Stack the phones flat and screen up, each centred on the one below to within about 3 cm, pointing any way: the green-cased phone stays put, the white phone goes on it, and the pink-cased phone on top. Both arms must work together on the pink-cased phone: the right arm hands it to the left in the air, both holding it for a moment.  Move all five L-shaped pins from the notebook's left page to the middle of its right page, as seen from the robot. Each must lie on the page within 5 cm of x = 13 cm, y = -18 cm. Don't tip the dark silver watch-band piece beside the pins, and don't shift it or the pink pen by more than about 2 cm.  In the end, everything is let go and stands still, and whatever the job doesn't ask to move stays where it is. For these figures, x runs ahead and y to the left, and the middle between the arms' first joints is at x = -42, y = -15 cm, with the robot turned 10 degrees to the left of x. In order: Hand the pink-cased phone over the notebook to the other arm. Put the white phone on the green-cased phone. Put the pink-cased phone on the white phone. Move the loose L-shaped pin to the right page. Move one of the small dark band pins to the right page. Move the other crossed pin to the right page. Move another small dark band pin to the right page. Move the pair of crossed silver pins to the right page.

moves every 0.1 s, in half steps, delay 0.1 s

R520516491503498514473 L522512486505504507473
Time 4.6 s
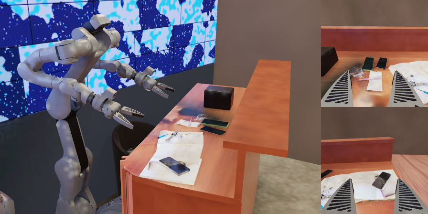C520 R474663636588535469466504406118e330615707 L517666755588537470468500405119e366614811

R540534481506494528473 L544524469508506516473
R554530474508492533488 L562520459508508516488
R563528473508492533500e685722369 L570512458509510514500
R566532472506490530500e682688326 L569512456509510514500
R552514475503494526500e635626302 L548496468504506505500
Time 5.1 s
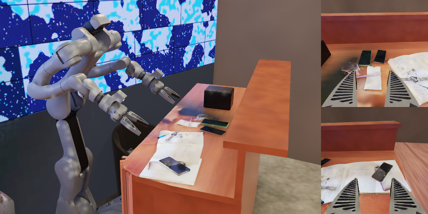C520 R480673633580555476469504405090e345640693 L526675749579553470463502407090e385637810

R546510462498492530500e634566211 L547496466505506507500
R531510474499494526500e589524259 L528508477503504508500
R534522460501492538500e574452171 L543506472505506507500
R545530448503490548500e573354097 L549522465505510507500
R529526439499496545500e559342145 L540510475506506511500
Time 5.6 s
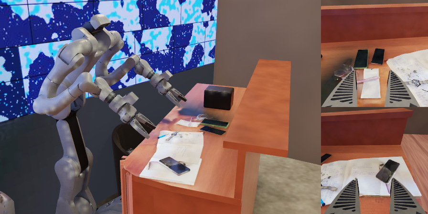C520 R491676635576563484475505403090e362652660 L535678742574559468458503409090e410652808

R524544419501500555500e598298165 L541510479510504516500e679454605
R527558405500502564500e638274212 L552520475514506522500e723434604
R536556393498512560500e663296279 L571528472518508527500e758428577
R545538373494522553500e667312339 L589530476522508532500e777414555
R550508367490538531500e625326387 L605530479525508534500e798358564
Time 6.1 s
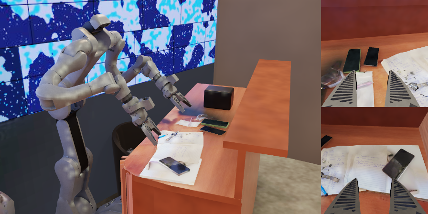C520 R497688637554584496483506402090e378629612 L541683732567565463452500412091e434649817

R547494379492552518500e588340419 L619530487527508535500e793332547
R540488381496560506500e562344437 L631530508531502533500e769332513
R530478389491558505500e554342451 L622512543526494520500e687358507
R525476393490566502500e584298455 L623494540521492511500e634390481
R523474400490572497500e607276461 L594498500514500510500
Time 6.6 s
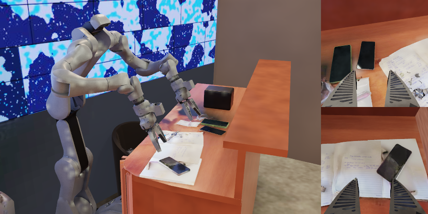C520 R503694633543590490472503404090e395611600 L555692725547582469444500417091e477628820

R518472396488578496500e615278471 L574498475508504510500
R507470378482576496500e611282477 L551494471503504508500e563454458
R497464356478568497500e593290481 L530490483e538454486
R489460336471560498500e571300485 L525482499
R491452329471550496500e552320490 L511488502
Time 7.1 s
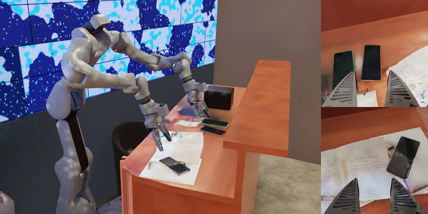C520 R506697640539591489455509411090e408598598 L566694722541587473442502418091e493617812

R498448341472540493500e537346495 L501496497e511470507
R512446374478534491500e537386502 L511502490501502504500e526460490
R532450431485524488500e541432508 L530498489504502505500
R525478480494514494500 L529502487504502505500
R507500495497510499500 L522504486502504506500
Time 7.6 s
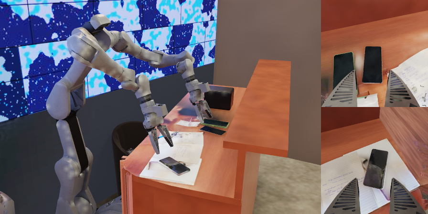C520 R506692620536588468434500425090e418576597 L569695721538589474442501419091e497611810

R504504499499508498500 L515506488502504506500e527458482
R503504501500508500500e534472511 L512504491e525452487
R503502501500506500500e539462514 L525490497502498499500
R509492495 L516494498
R509498495499512496500 L503502497
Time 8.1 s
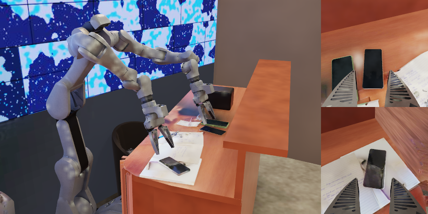C520 R507693620534588466429499429090e425573599 L573695718535590475440501420091e502605806

R504506494499522498500e549494518 L498504501e508470504
R506510498499524498500e560494525 L496504501e508464505
R510504498497512499500 L511488502
R505502502 L506492500
L496506501
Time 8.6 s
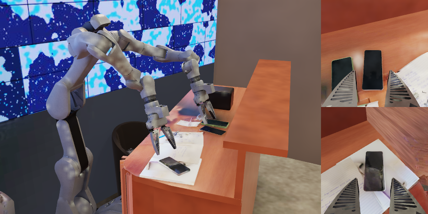C520 R508693619530587460421500439090e433571603 L573695718535590475441501420091e504601805

L495508504
hold
hold
hold
hold
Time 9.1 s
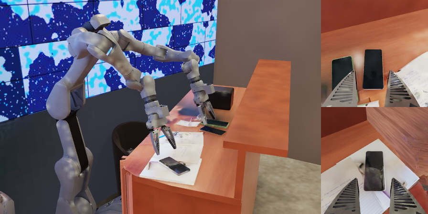C520 R508693619530587460421500439090e433571603 L573696718535591476440501420091e504601805

hold
hold
R517504477 L506514494
R536510453 L513530489
R529508462 L514526493
R518522474e510500505 L510526492
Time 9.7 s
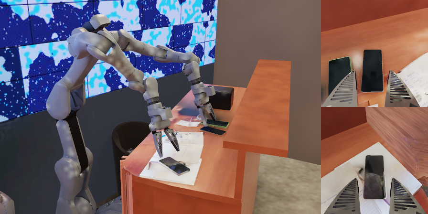C520 R512694613530587460420500439090e433572603 L574699717534591475440501420091e504602804

R517536477e517508507 L512532493e507498485
R506548481 L508536497e506500487
R495556493 L513524500
R491544499 L509522501
R496526499 L501522504
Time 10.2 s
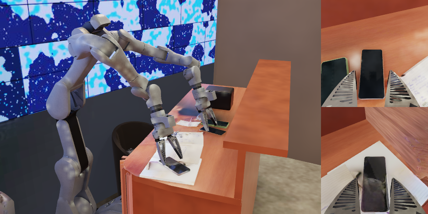C520 R515703610530587460420500440090e436575604 L576705715534590475440501420091e505602801

R502512499 L499518504
R502506499 L498518505
R504502501499498498460 L498514505501500502460
R504500501499498498460 L496512506501500502460
R500502500500500500460 L498510507502500499460
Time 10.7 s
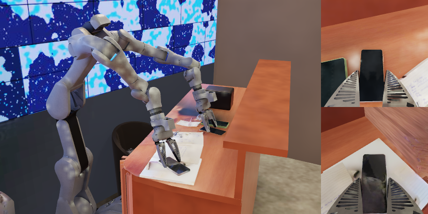C520 R515706610530587460420500440073e437577604 L576707715534590474440500420060e505603800

R500502500500498500460 L493510505503500501460
R501502502500498500460 L493512505503500501460
L495510504501500502484
L497506503
L497506503
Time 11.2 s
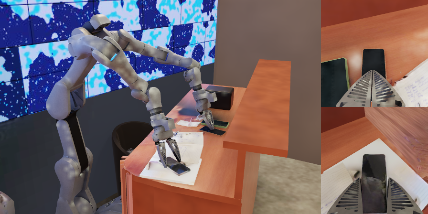C520 R515706610530587460420500440073e437577604 L576707715535590475440501420000e505603800

L495506504
R497490499 L495496504
R497480499 L497486503
R501454497 L497460503
R502434495 L503436503
R502450495 L509450501
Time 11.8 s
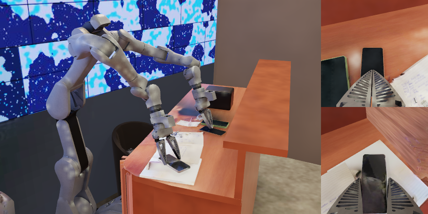C520 R515701611530587461421500438073e435574604 L575704715533591475440499420000e505602801

R502478495 L509476501
R498496494 L504490501
R496498495 L504492501
R496498495 L504492501
R496498495 L504492501
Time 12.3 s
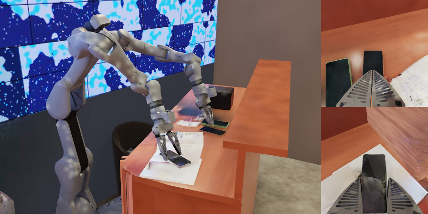C520 R515697610531587461421500439073e434571603 L575700715533591475440500420000e506600802

R499496496 L503494501
hold
hold
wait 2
L500500500500500500540
L500500500500500500540
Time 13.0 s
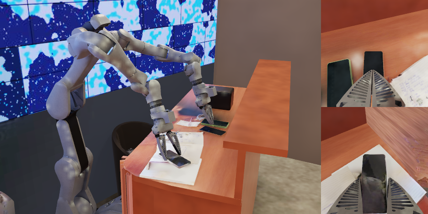C520 R515696610530587460421500439073e434571603 L576699716534591475440500420005e506600802

L500500500500500500540
L500500500500500500540
L500500500500500500540
L500500500500500500533
L500500500500500500517
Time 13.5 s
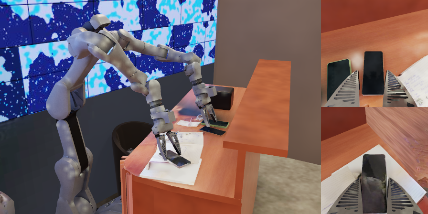C520 R515696610530587460421500439073e434571603 L576699716534591475440500420080e506600802

L500500500500500500507
hold
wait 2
L501514497
L502526493
L504532492
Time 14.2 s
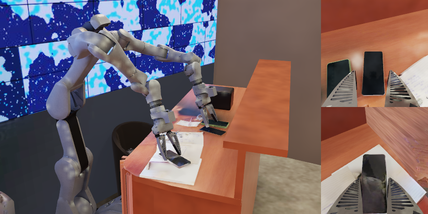C520 R515696610530587460421500439073e434571603 L576699715534591475440500420091e506600802

L499532496
L496530499
L496528501
L496526501
L496522501
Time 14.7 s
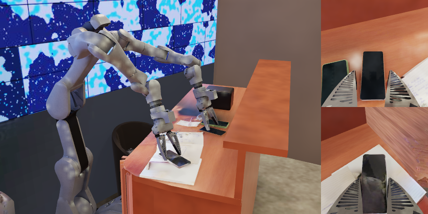C520 R515696610530587460421500439073e434571603 L577704714534590475440500420091e506602800

L496522501
L496522501e501498497
L496520501e501496497
L504506501
L504502499
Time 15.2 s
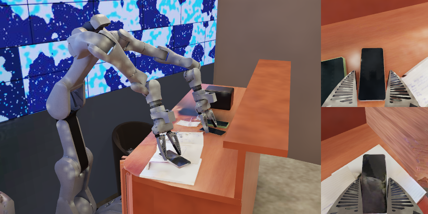C520 R515696610530587460421500439073e434571603 L576708714534591475440501420091e506602799

L503504501500500500460
L503504501500500500460
L503504501500500500460
L501504502500500500460
L501504502500500500460
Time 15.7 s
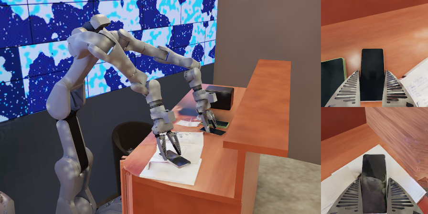C520 R515696610530587460421500439073e434571603 L576708714534591475440500420070e506602799

L501504502500500500460
hold
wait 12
L501494502
L501486502
L501460502
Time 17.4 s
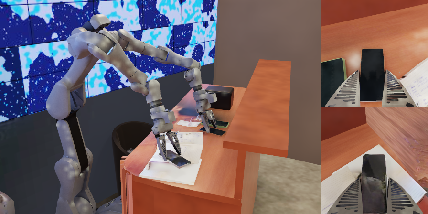C520 R515696610530587460421500439073e434571603 L576707714534591475440500420070e506601799

L499436498
L504452499
L502480499
L499494498
L499496498
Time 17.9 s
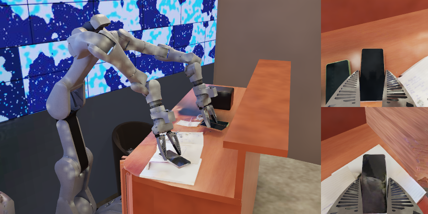C520 R515696610530587460421500439073e434571603 L576700715534591475440500420070e506599801

L499496498
L499496498
L499496498
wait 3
R506496530 L506500528499492498490
R514490557 L513500555499486498490
R518490562 L512508557500486500490
R513496555500484500490 L510512562501486502490
